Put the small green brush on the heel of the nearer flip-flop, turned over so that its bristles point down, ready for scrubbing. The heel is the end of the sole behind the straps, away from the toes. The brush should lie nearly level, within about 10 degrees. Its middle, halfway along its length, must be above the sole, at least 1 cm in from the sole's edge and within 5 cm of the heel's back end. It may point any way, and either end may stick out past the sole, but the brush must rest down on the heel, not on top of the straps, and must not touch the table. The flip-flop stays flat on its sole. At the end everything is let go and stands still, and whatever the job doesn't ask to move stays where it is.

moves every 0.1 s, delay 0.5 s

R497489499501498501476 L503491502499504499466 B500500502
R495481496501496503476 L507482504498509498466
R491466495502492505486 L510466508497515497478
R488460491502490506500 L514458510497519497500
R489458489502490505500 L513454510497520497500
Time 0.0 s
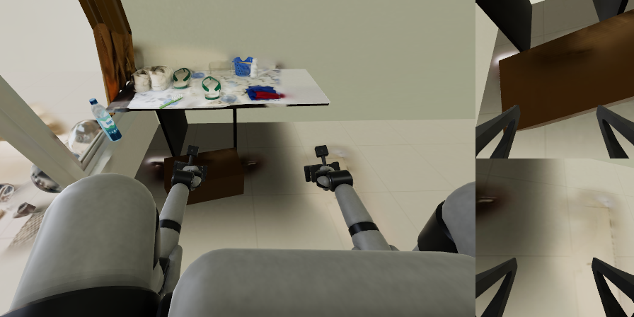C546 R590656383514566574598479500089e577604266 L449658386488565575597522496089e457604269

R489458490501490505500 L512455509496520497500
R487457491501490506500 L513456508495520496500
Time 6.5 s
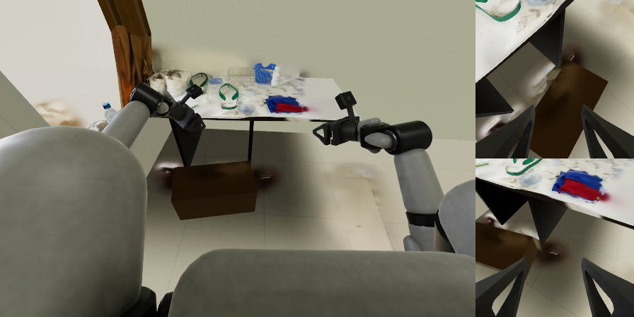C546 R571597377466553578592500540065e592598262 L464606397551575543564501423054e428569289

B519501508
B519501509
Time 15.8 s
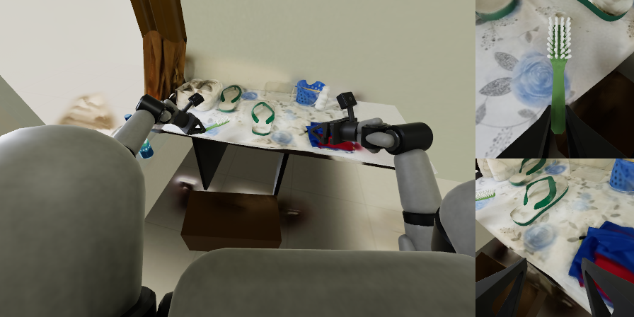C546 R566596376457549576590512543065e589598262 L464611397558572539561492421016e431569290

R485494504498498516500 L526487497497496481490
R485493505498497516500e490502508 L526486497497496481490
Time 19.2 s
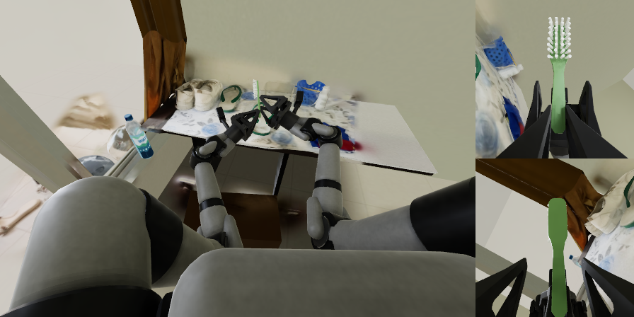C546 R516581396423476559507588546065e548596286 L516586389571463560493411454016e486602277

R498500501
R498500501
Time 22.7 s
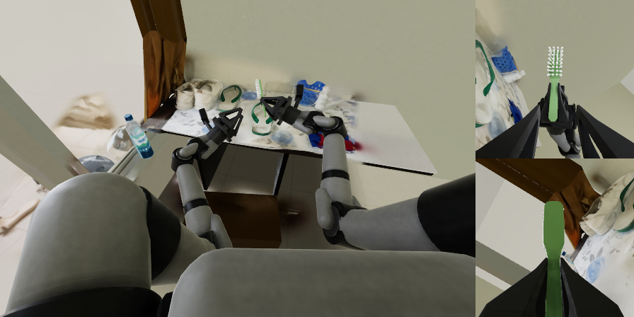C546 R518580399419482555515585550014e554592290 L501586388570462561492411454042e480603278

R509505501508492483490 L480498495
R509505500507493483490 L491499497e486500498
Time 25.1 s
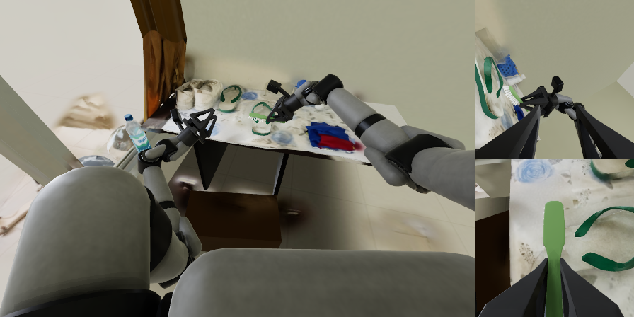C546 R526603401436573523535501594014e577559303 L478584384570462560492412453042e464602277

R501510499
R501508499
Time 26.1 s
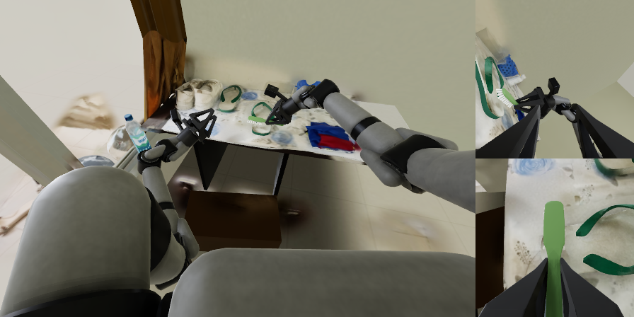C546 R526607402437574523533499594014e576560303 L478584384570462560492412453042e463602276

hold
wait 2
R501504502
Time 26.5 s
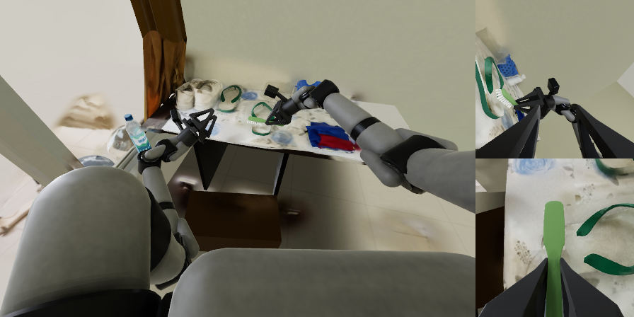C546 R526607402437574523533499594014e576560303 L478584384570462560492412453042e463602276

R500506504
R499505504500501500490
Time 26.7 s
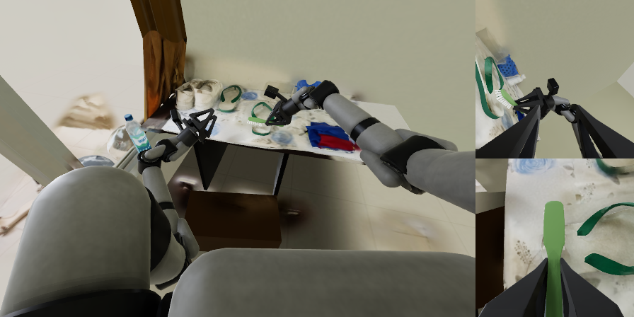C546 R526608402437574522533499594014e576560303 L478584384570462560492412453042e463602276

R498502503
R499503504501502500490
R500503504
R500505502
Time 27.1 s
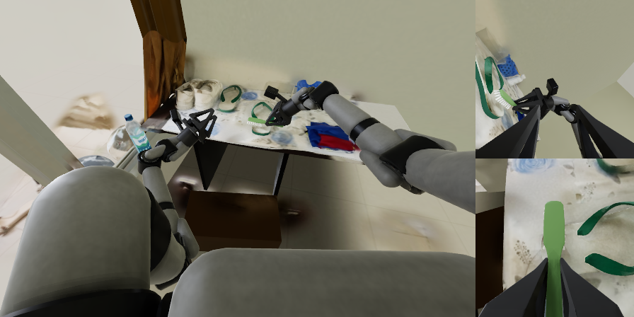C546 R526608402437574522533500594014e576560303 L478584384570462560492412453042e463602276

R500506502
R500506502
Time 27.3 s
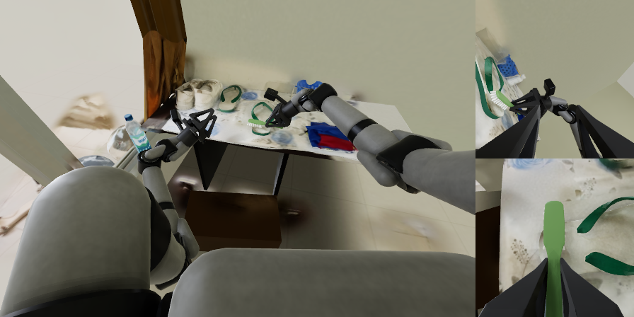C546 R526610402437575522534500594014e574560303 L478584384570462560492412453042e463602276

R500506501
R500505501
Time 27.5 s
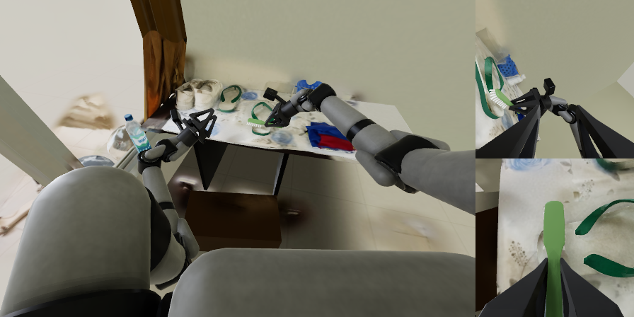C546 R525611403438574524534499594014e574560304 L478584384570462560492412453042e463602276

R500505502
R500505502
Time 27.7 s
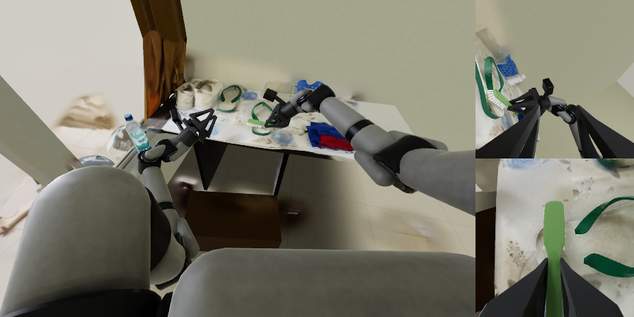C546 R526612403438575524535499594014e573561304 L478584384570462560492412453042e463602276

R499505501
R500505501
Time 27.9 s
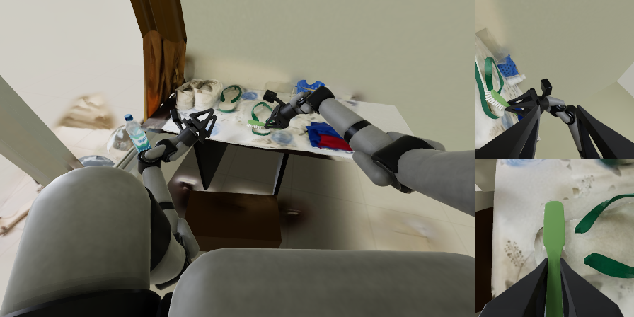C546 R526613403438575524535499594014e572561304 L478584384570462560492412453042e463602276

R500506500
R500500500
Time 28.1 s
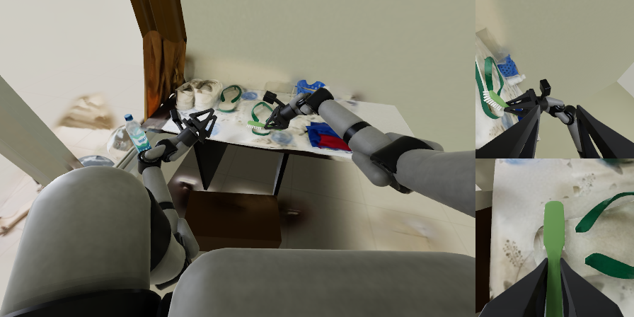C546 R526614403438575524535499594014e572561304 L478584384570462560492412453042e463602276

hold
hold
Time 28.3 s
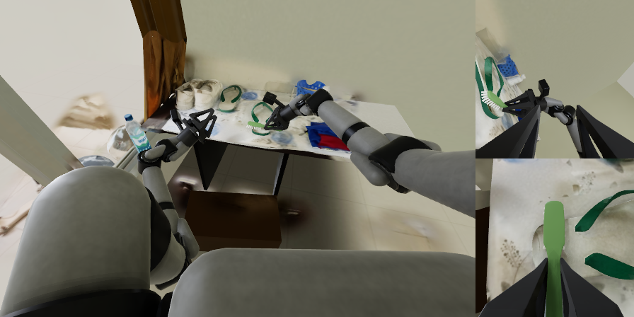C546 R526615404438574524535499594014e571561304 L478584384570462560492412453042e463602276

hold
R501501500500500500530
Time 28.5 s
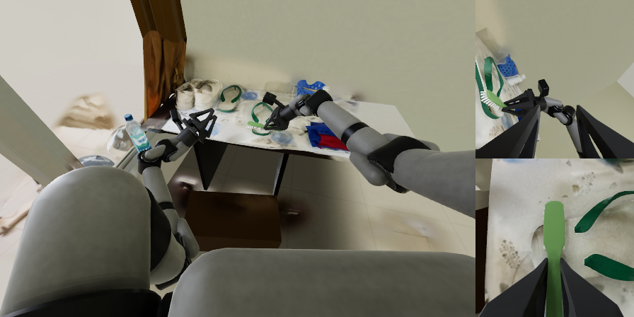C546 R525615404437574524535499594014e571561304 L478584384570462560492412453042e463602276

R501501500500500500530
R500500500500500500526
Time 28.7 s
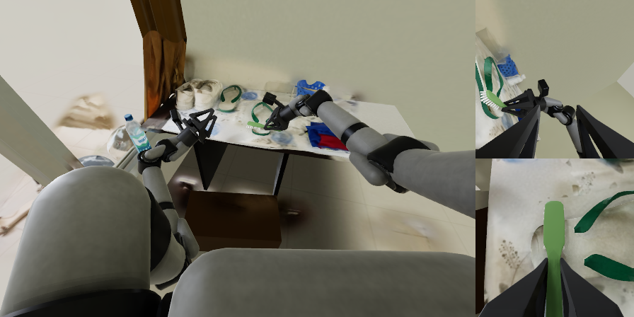C546 R525615404437574524535499594014e571561304 L478584384570462560492412453042e463602276

R500500500500500500507
R500495500
R501490500
R499473500
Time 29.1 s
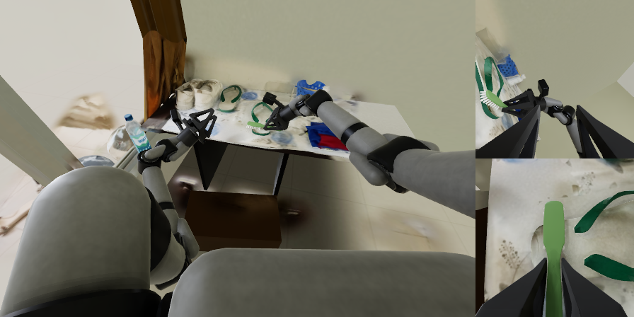C546 R525615404437574524535499594017e571561304 L478584384570462560492412453042e463602276

R502461500
R501459500
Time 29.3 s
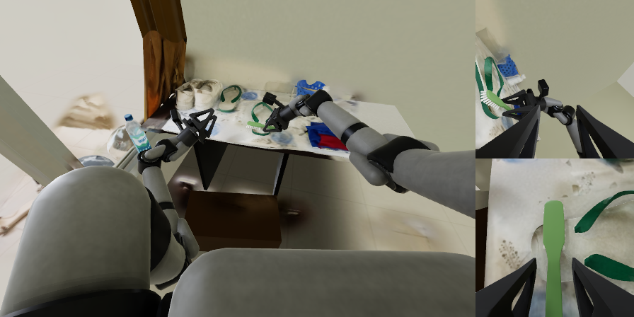C546 R525615404437574524535499594042e571561304 L478584384570462560492412453042e463602276

R500459502
R499477499
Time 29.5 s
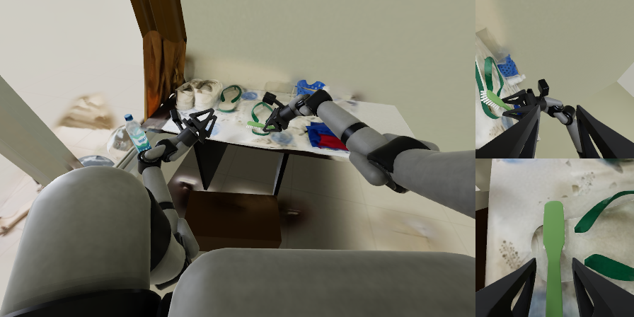C546 R525614404438574524535499594042e571561304 L478584384570462560492412453042e463602276

R500492498
R500499498
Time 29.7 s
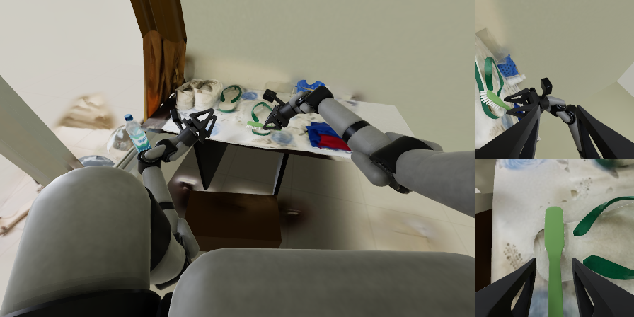C546 R525612404438574525536499593042e572561304 L478584384570462560492412453042e463602276

R499499498
R499499498
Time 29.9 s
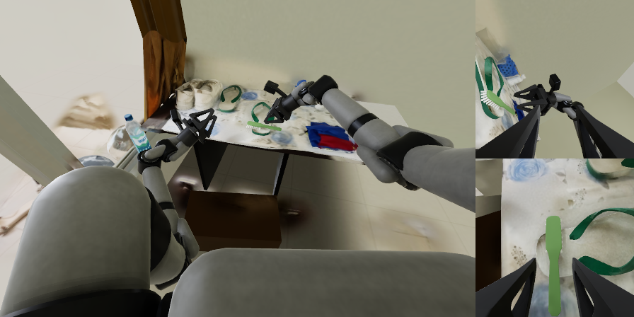C546 R526605404438574525536499593042e574559304 L478584384570462560492412453042e463602276

R499500498
R499500498
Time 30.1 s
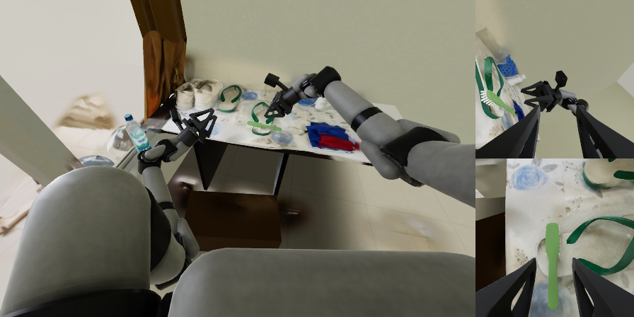C546 R525598405438574526536498593042e575556304 L478584384570462560492412453042e463602276

R499500498
R499500498
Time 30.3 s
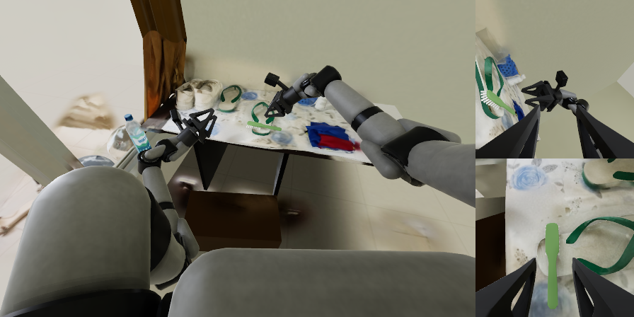C546 R525598405438574526536498593042e575556304 L478584384570462560492412453042e463602276

R499500498
R499500498
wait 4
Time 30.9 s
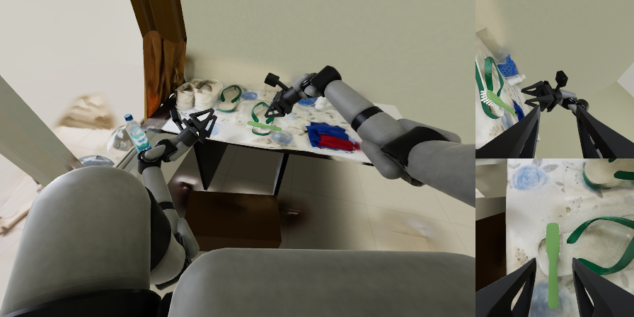C546 R525598405438574525536498593042e575556304 L478584384570462560492412453042e463602276

hold
hold
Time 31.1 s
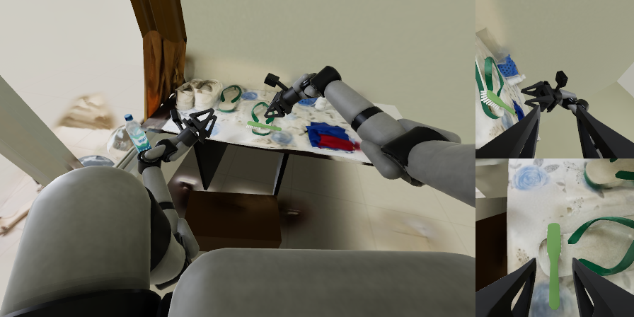C546 R525598404437574525535499593042e575556304 L478584384570462560492412453042e463602276

hold
hold
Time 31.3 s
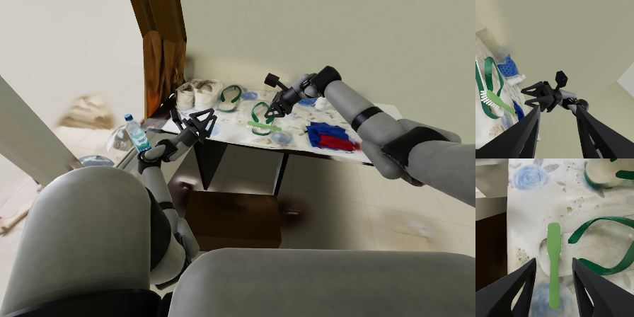C546 R525598404437574525536499593042e575556304 L478584384570462560492412453042e463602276

hold
hold
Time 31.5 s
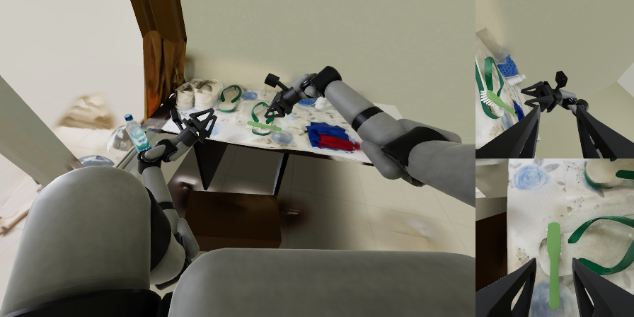C546 R525598404437574525536499593042e575556304 L478584384570462560492412453042e463602276

hold
hold
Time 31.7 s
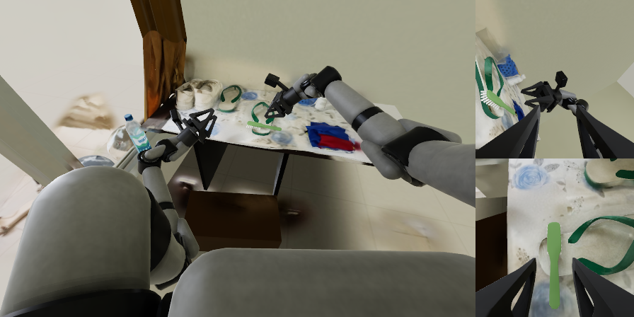C546 R525599404437574525536499593042e575556304 L478584384570462560492412453042e463602276

hold
hold
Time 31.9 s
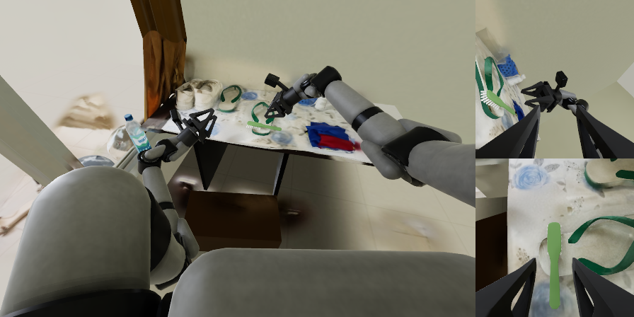C546 R525598404437574525535499594042e575556304 L478584384570462560492412453042e463602276

done
